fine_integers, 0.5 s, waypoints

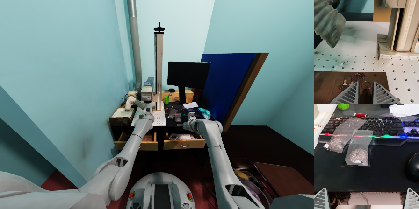R 505 -223 39, 75 1 -66, -1 -100 -2, 119. L 627 115 46, 86 6 -50, 8 -100 1, 20. Base. Camera -116 26 608, 87 1 -49, 1 -100 0
50464,-22264,3943,-28434,239,-12912,11856,62709,11518,4588,-26957,-1102,-15493,1980,0,0,0

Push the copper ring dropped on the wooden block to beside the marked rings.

50460,-22263,3916,-28444,234,-12877,11856,63811,11942,4204,-26861,-1119,-15456,2100,-30,2,3
